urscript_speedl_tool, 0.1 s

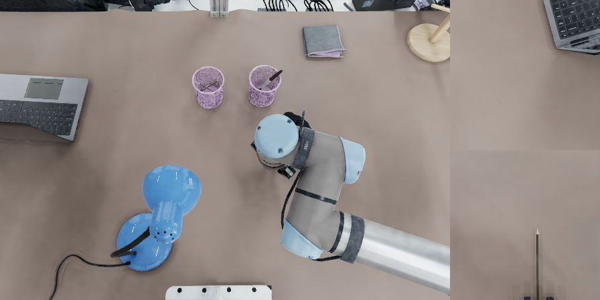R 137 775 246, 14 98 14, 71 0 -71, 19. L -827 569 217, -9 100 0, 94 8 -32, 87. Camera 796, 1 94 34, 100 -1 0

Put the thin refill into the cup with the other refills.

speedl(in_tool([-0.006, 0.000, 0.006, 0.00, 0.00, 0.00]), a=5) # right
rq_move(201) # right
speedl(in_tool([0.000, 0.000, 0.000, 0.00, 0.00, 0.00]), a=5) # left
rq_move(0) # left
